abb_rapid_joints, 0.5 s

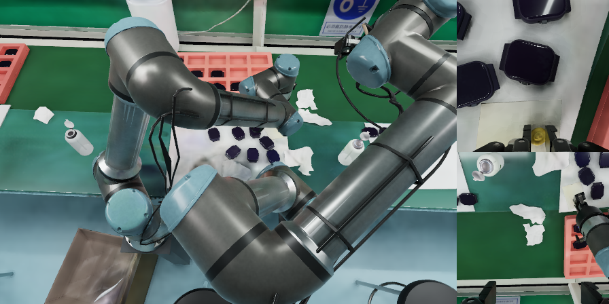R joints 44 -127 110 -95 -70 -40, 372 -323 427, 49 -1 -87, 4 100 1, 88. L joints 33 -62 103 -130 -90 12, 436 -166 25, 0 0 -100, 93 37 0, 18. Camera -185 -14 930, 47 2 -88, 4 -100 0
T_ROB_R: MoveAbsJ [43.7,-127.2,110.2,-94.7,-69.6,-40.2], vmax, fine, tool0;
T_ROB_R: g_MoveTo 87.6;
T_ROB_L: MoveAbsJ [32.9,-62.4,102.6,-129.9,-90.0,11.5], vmax, fine, tool0;
T_ROB_L: g_MoveTo 17.9;

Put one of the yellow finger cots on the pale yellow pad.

T_ROB_L: MoveAbsJ [32.9,-62.4,102.7,-130.0,-90.0,11.5], vmax, fine, tool0;
T_ROB_L: g_MoveTo 32.8;
